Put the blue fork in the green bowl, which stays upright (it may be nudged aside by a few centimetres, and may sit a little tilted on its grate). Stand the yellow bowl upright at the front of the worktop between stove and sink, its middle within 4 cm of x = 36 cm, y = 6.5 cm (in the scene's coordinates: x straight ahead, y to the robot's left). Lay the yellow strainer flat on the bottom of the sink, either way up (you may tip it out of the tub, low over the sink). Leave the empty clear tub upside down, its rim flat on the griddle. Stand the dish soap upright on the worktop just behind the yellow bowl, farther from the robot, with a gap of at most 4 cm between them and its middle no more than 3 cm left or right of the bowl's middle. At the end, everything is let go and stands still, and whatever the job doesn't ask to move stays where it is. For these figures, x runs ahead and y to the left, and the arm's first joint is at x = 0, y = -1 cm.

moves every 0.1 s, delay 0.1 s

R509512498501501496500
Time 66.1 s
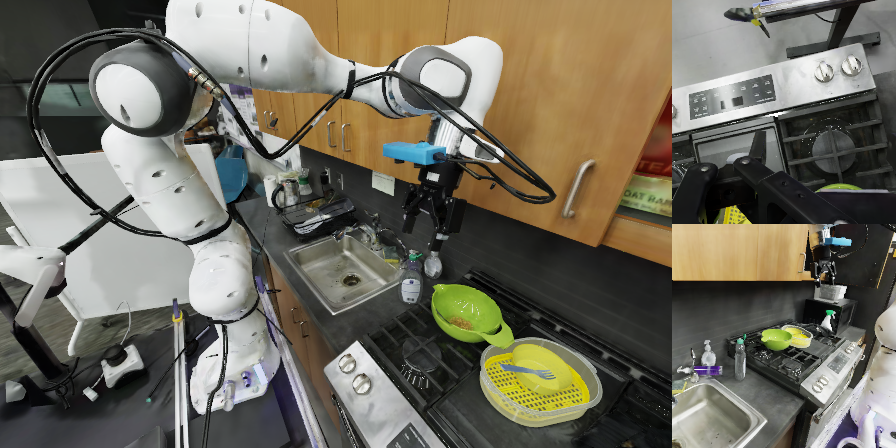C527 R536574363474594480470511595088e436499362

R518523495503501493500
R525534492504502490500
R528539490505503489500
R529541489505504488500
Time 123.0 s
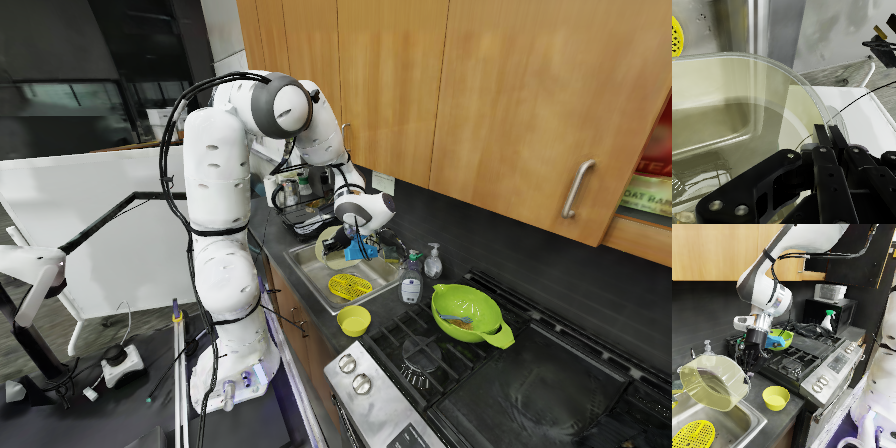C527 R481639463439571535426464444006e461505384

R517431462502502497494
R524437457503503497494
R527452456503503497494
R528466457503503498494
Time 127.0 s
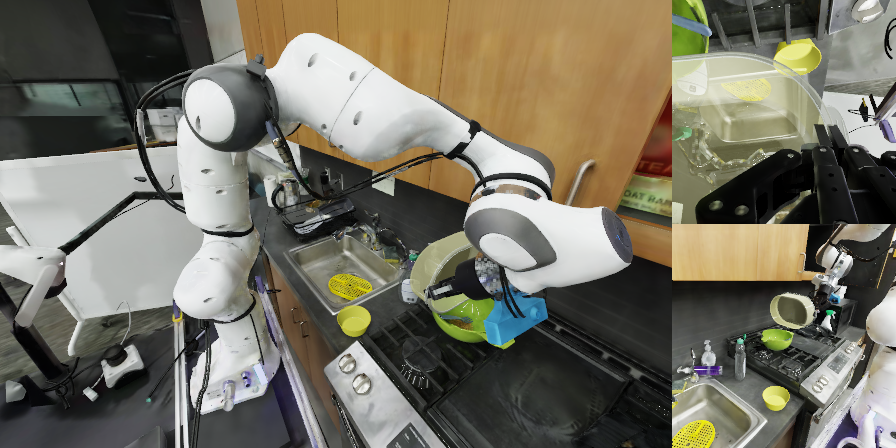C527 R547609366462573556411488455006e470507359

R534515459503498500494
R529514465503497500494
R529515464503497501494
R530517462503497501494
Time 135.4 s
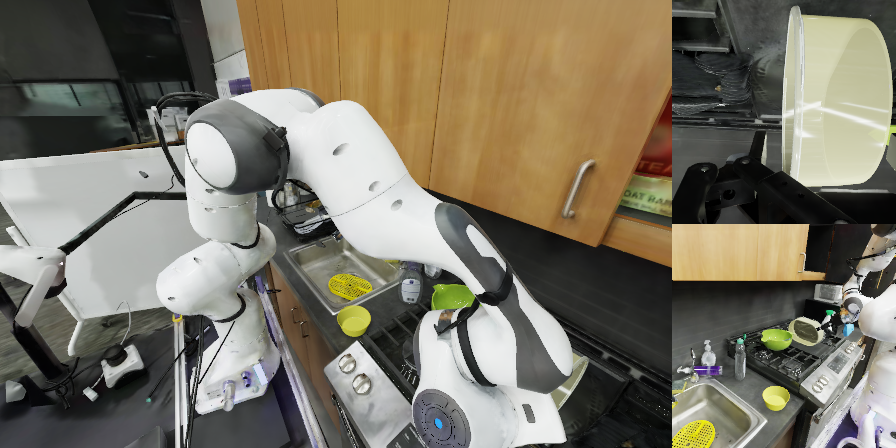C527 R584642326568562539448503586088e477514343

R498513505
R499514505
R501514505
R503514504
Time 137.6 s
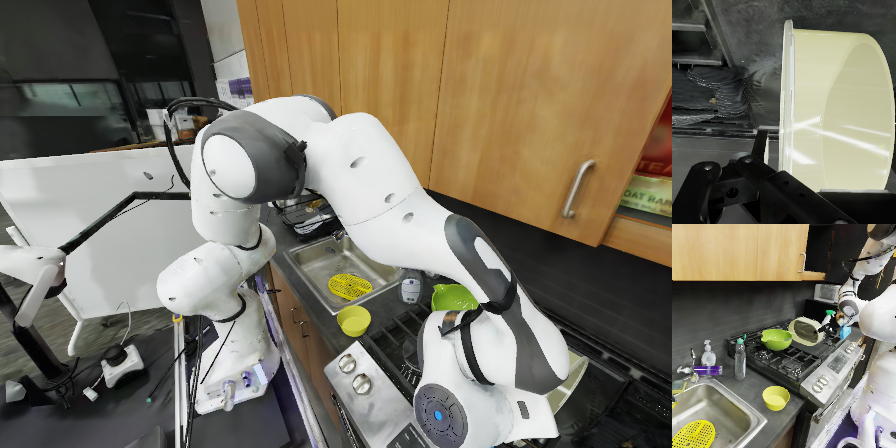C527 R586648329568564537449504586080e481516342

R499498500500500500460
R499498500501500500460
R500498500501500500460
R500498500501500500460
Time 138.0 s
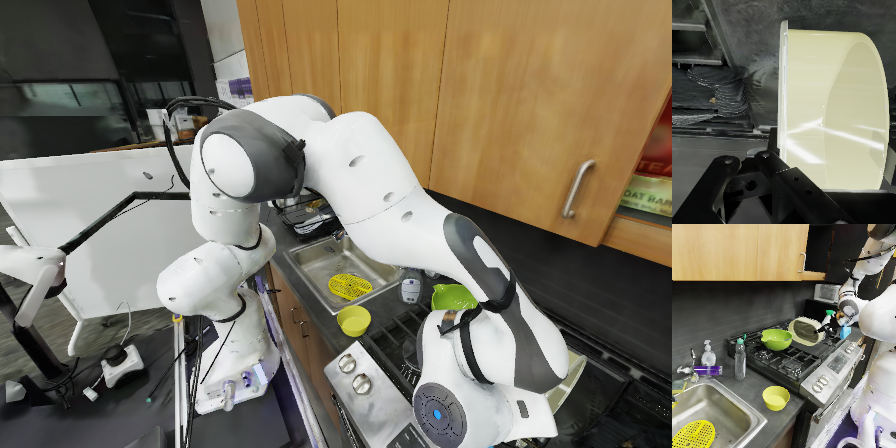C527 R585648329568564537449504586069e480516342

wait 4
R502491499504501503490
R503482497508501506490
R505475496513502510490
R508471494517503512490
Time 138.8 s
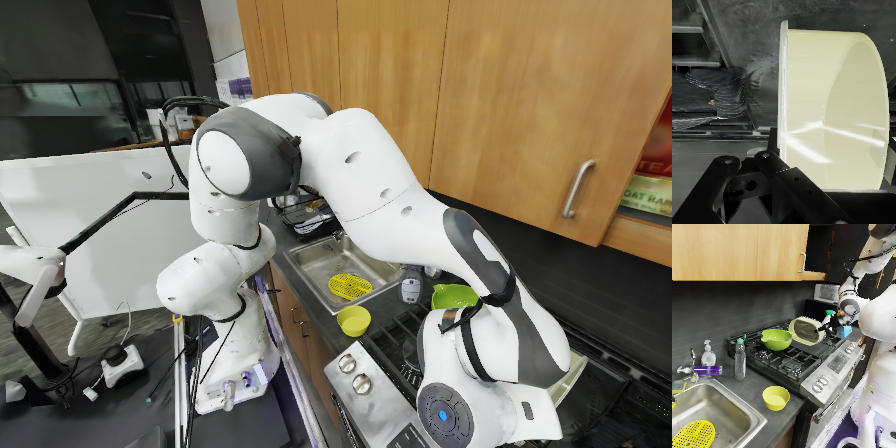C527 R585645329565565539450498586069e479515343

R508480493520504514490
R507491494521505515490
R505502494522505516490
R506509495522505517490
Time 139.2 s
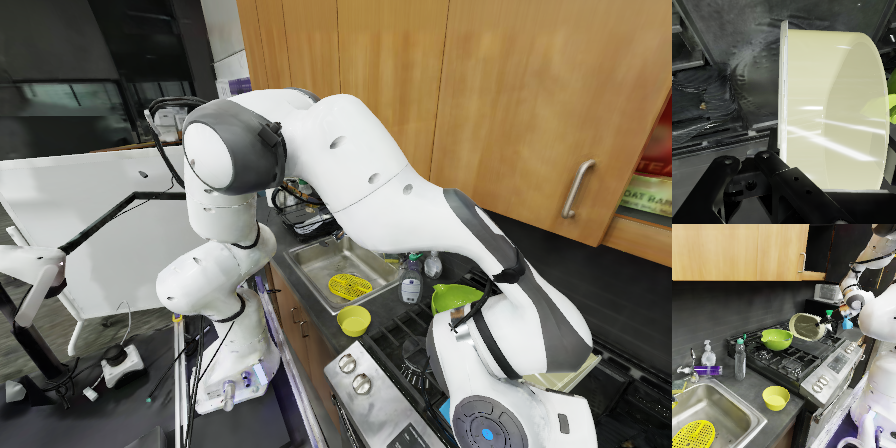C527 R585638328558565549455475586069e477514342

R508513495522504517490
R510515494522504517490
R511515493523504517490
R511514493523504517490
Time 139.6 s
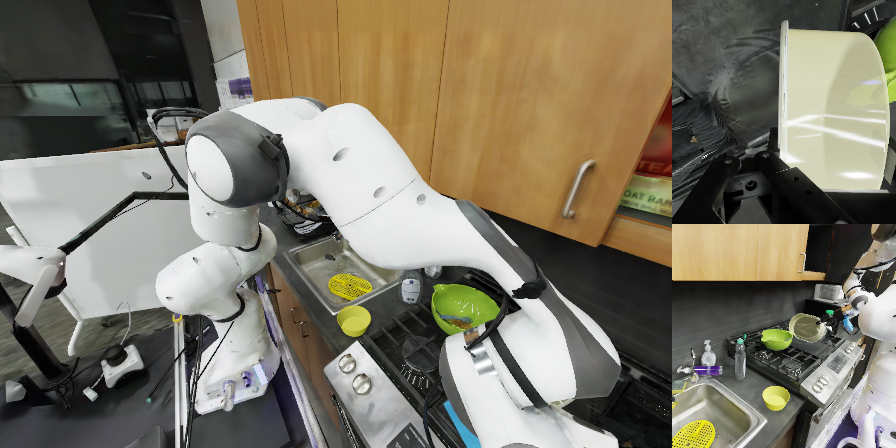C527 R585638328550562561466450580069e480517338

R510514492522503517490
R510514493522503517490
R510514493522503517490
R510514494522503517490
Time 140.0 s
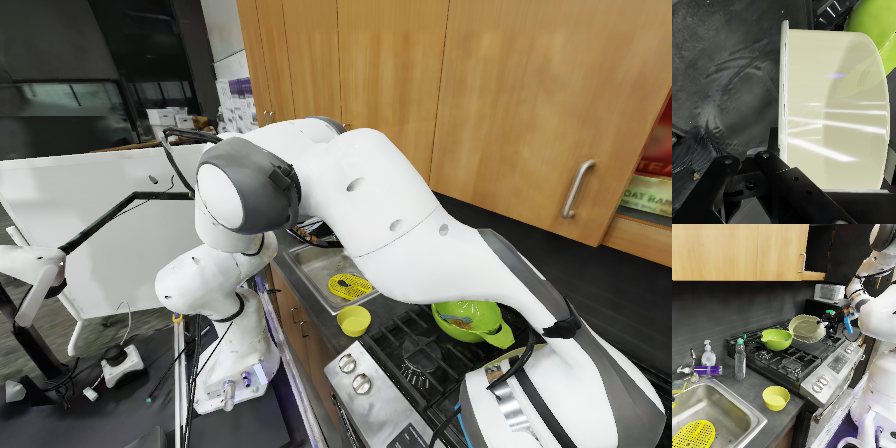C527 R585639328543555571479429567069e484523333

R510514493522503517490
R509515493522503517490
R509515493522502517490
R508515494522502517490
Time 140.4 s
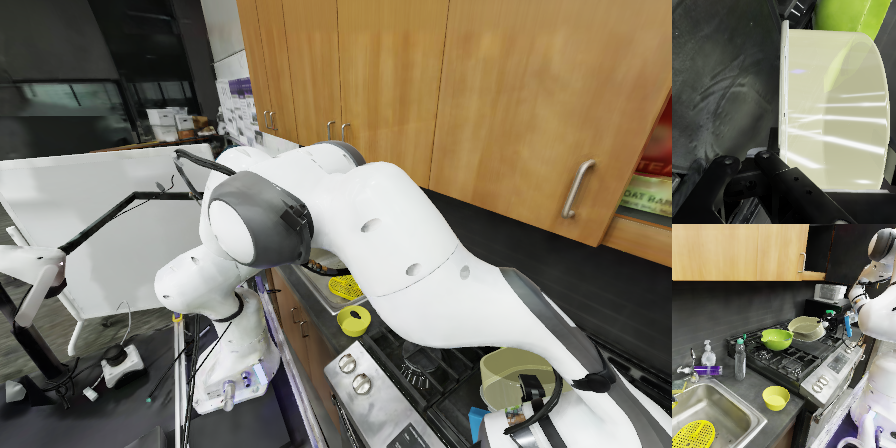C527 R586640328539545580495414550069e488531327

R508519495518501515490
R507522496514501512490
R506521498510500509490
R506520499507499505490
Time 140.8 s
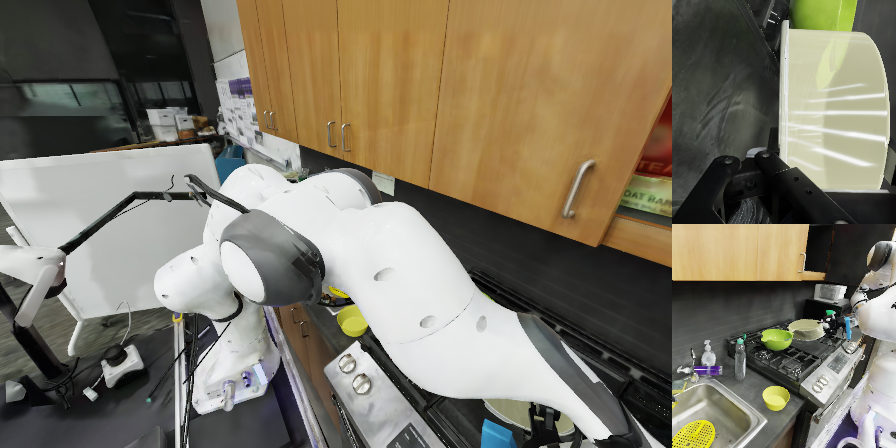C527 R586643327537536586509407535069e490538322

R506517499504499503490
R505516499503499502490
R505516500503499501490
R505516500
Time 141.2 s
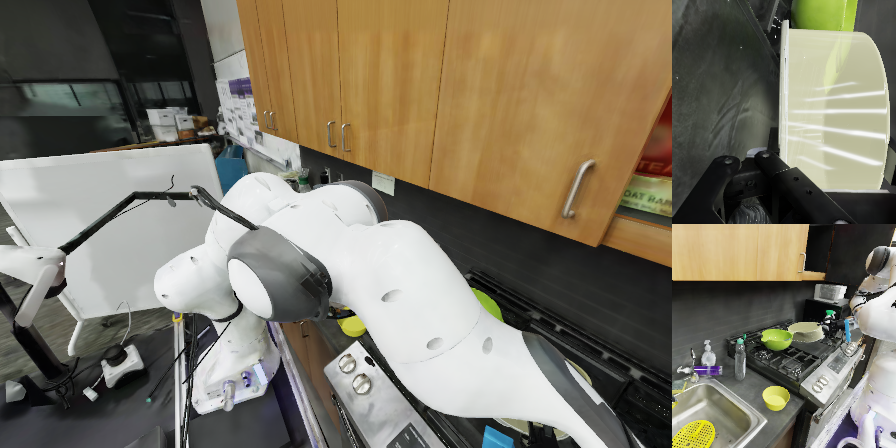C527 R586647327536534587512406532069e492542320

R505514500
R505512500
R505510500
R505508500
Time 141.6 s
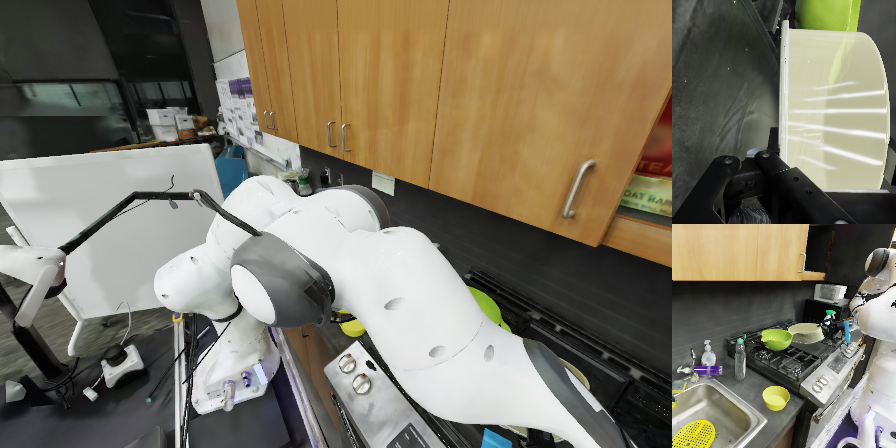C527 R586649327536534587512406531069e493543320

R505508500
R505507500
R504506500
R503504500
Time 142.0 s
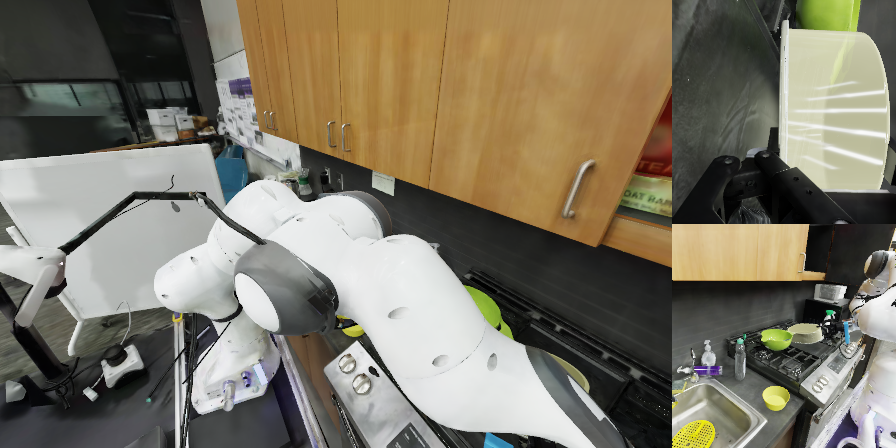C527 R587650327535532588512405530069e493545319

R502501500
hold
R501498500
hold
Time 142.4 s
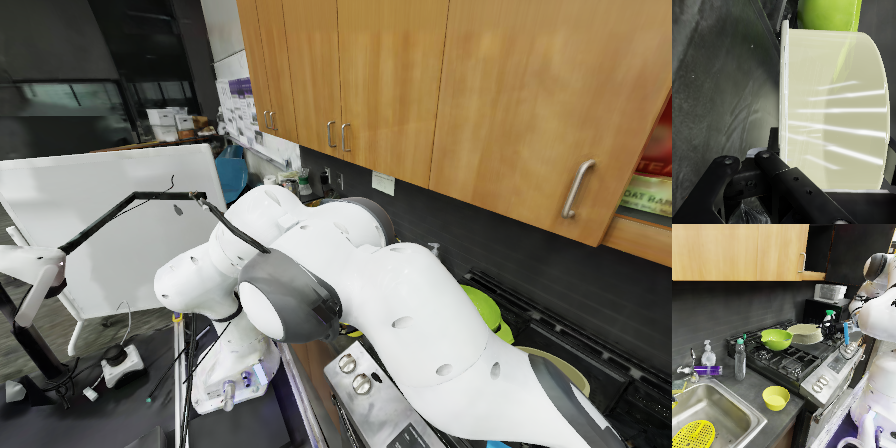C527 R587651327535531588511405529069e494547319

hold
R498499501
R498499500
R498498500
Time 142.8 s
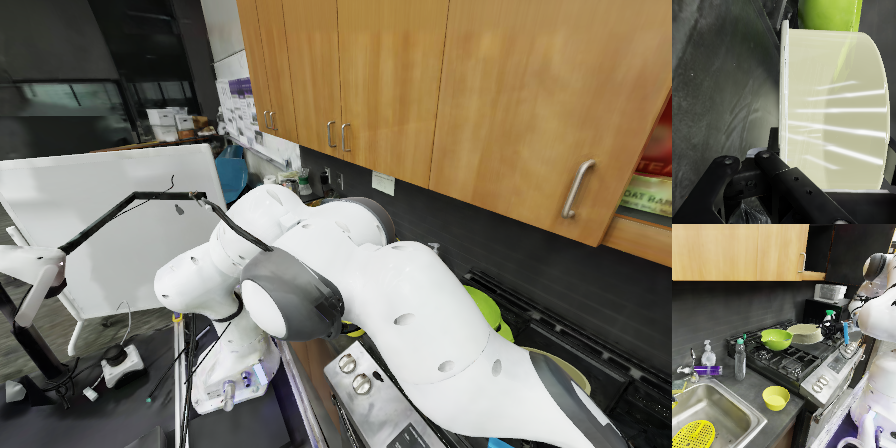C527 R588651327535532588512405530069e494547319

R498498500
R498498501
R498498501
R499498501
R498498501
R498499501
R498499501
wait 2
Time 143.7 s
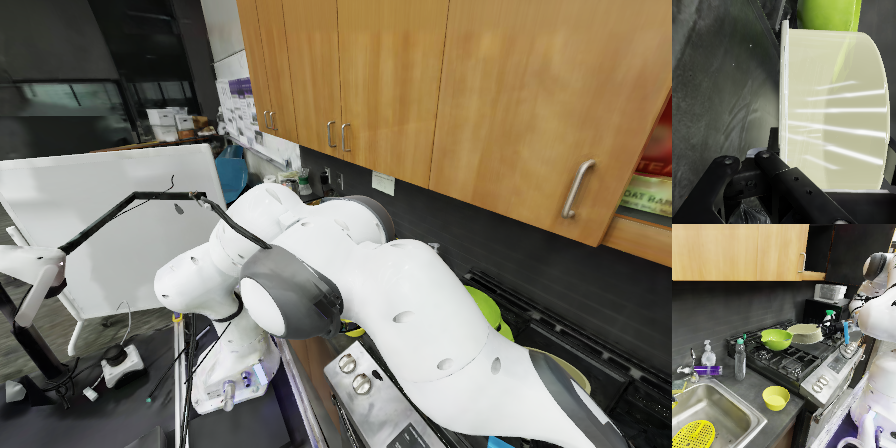C527 R587651327535532588512405530069e494547319

hold
hold
hold
hold
R501501500499500500519
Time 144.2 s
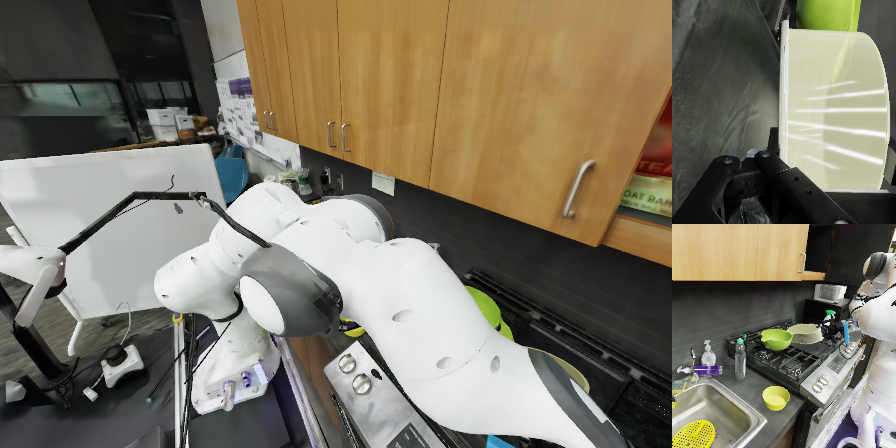C527 R587651327535532588512405530069e494546319

R501501500499500500519
R501502500499500500519
R501502500499500500514
R501509502495500502500
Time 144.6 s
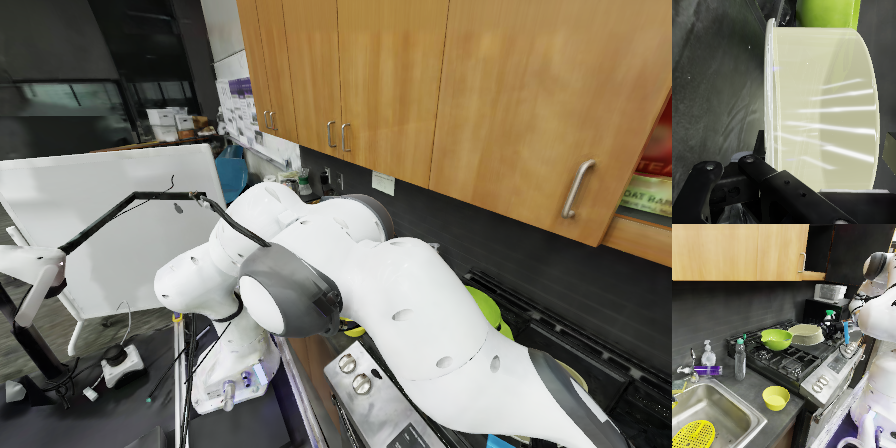C527 R587650327535532588512405530086e494546320

R502516504491500504500
R503524506487500505500
R502528509484499506500
R499528506483498507500
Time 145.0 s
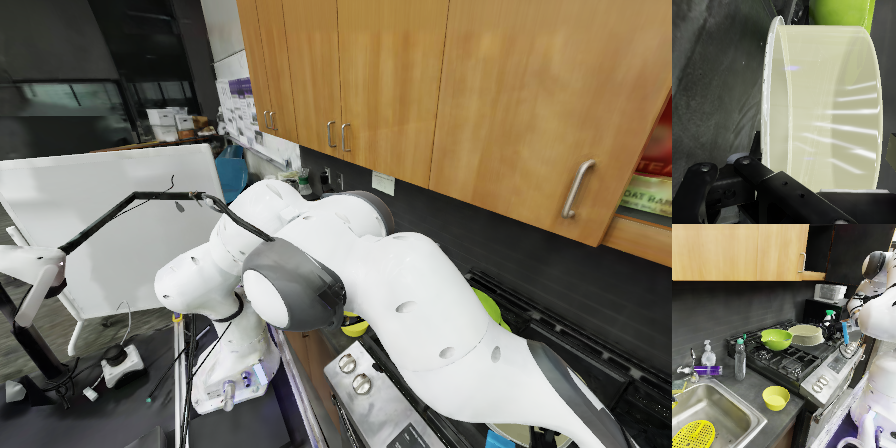C527 R588654328535538586514408535088e495545321

R496526501483498508500
R493521492484498507500
R491516486486499506500
R489512480489499505500
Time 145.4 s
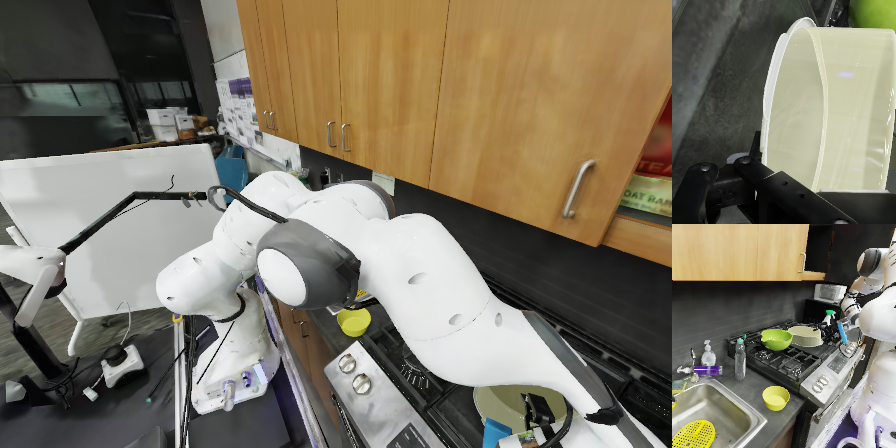C527 R589660328532552579519414548088e497543326

R487509477491499504500
R485503469494499504500
R483498463495499503500
R486497470497499502500
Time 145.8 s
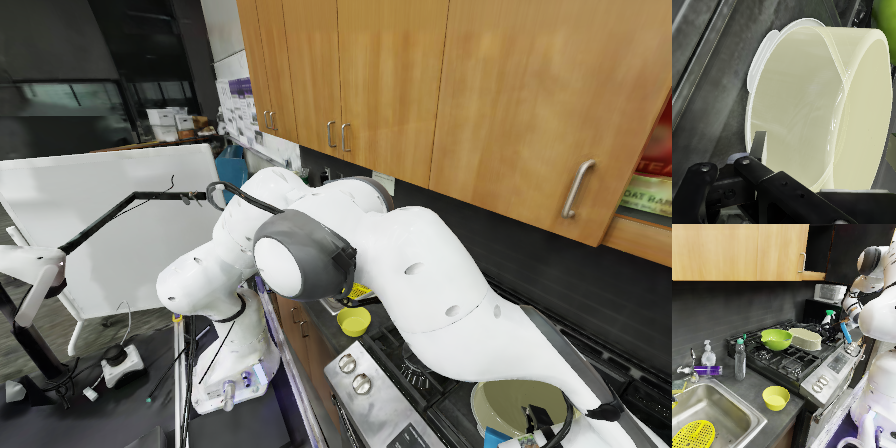C527 R585661321531558575521419554088e496541327

R489474479501499502500
R492453487503498501500
R491442500506502507500
R489440511508506512500
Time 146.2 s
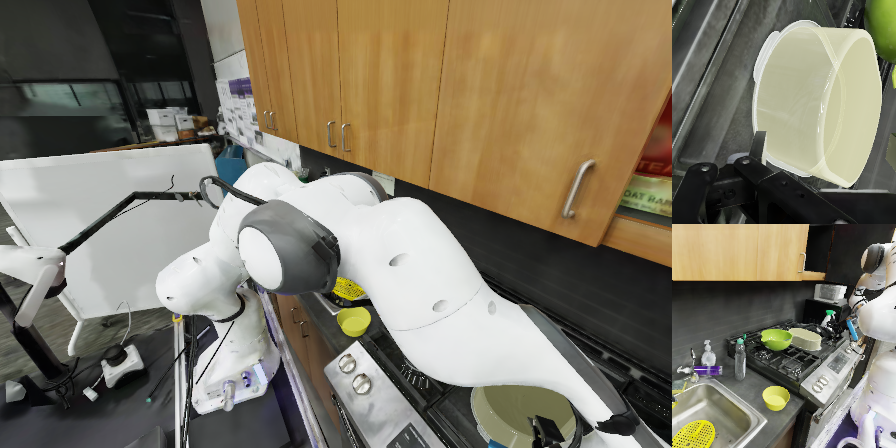C527 R583653315532557575523418553088e493538326

R485449523509510517500
R481459531509511520500
R480468538510512522500
R481472542510513522500
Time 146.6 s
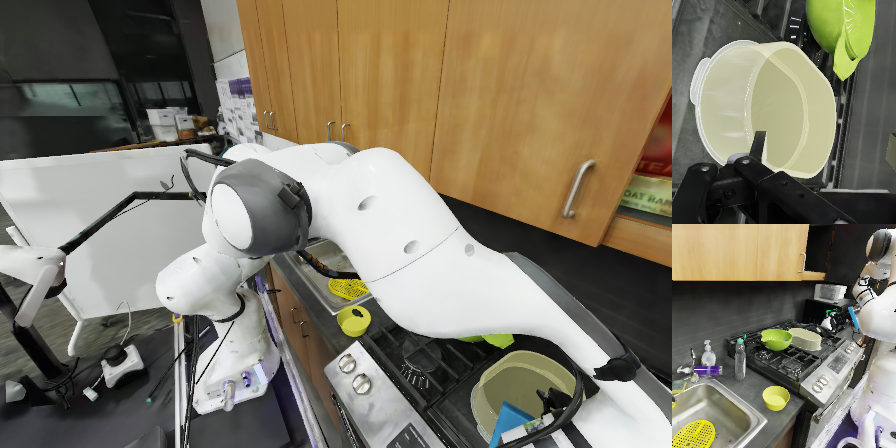C527 R581636319532554578540418541088e487528330

R483478545510514522500
R484481546510514521500
R487488535506511516500
R489493535505511515500
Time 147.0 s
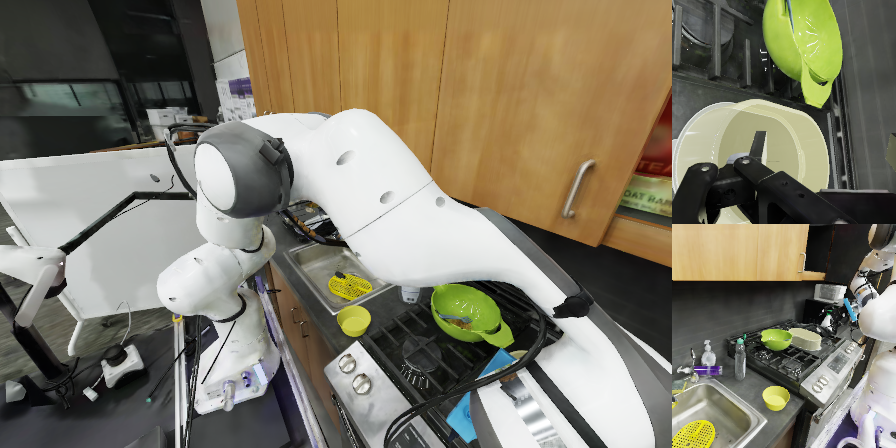C527 R577628333531551580560425525088e482520337

R490496537505512515500
R491499535504511514500
R491500539504511514500
R492500542505511515500
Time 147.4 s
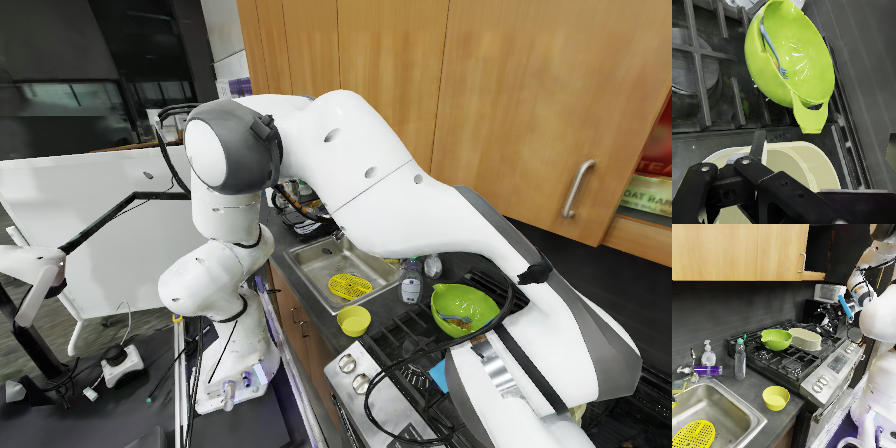C527 R574626343532550581573432513088e478515342

R492500541505510514500
R492500543505511515500
R492500544504511515500
R493500542504511515500
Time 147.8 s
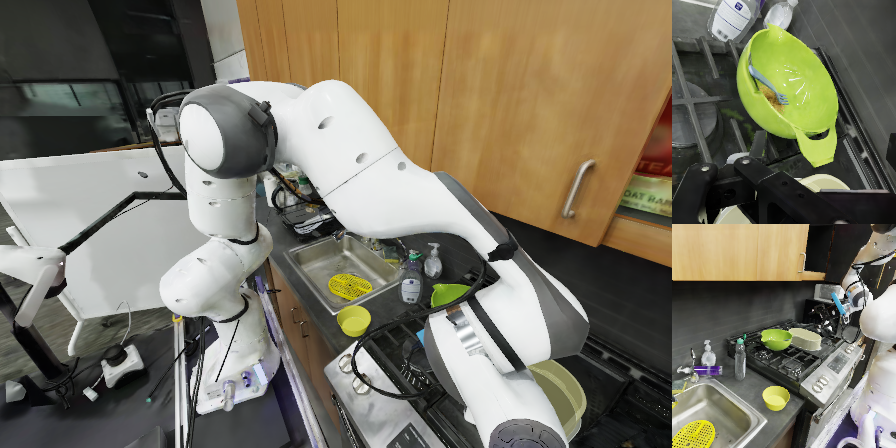C527 R571625356533548581582443501088e474511347

R492500544504511515500
R492500544505511515500
R492500542504510514500
R491502543504510514500
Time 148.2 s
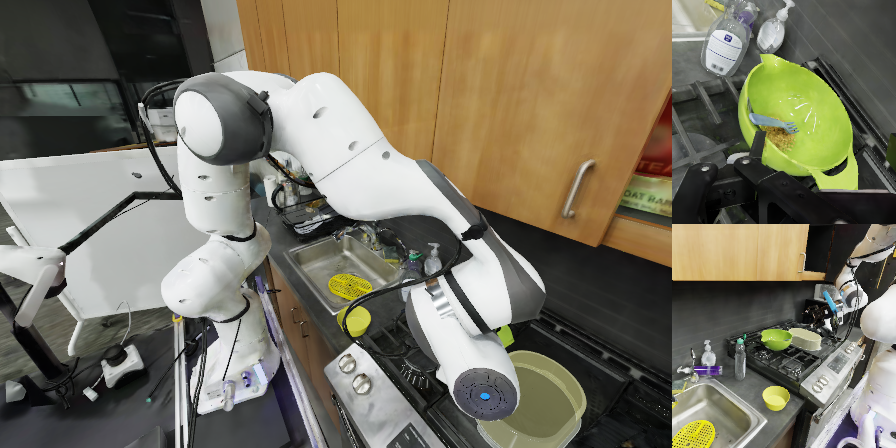C527 R569624370534547581589456488088e471508352

R490503544504510514500
R490503546504510514500
R492503534502507511500
R491505534502507510500
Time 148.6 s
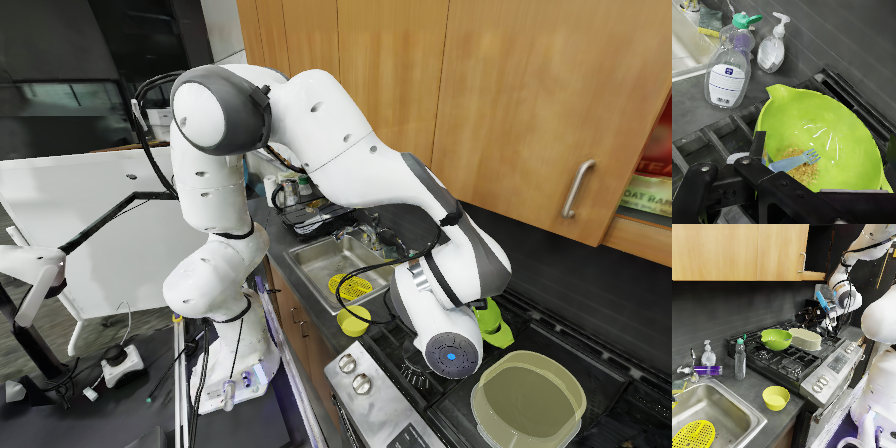C527 R566624384536546581592469477088e467505357

R491506535502507510500
R490508540502508511500
R492508533501506509500
R491509535501505508500
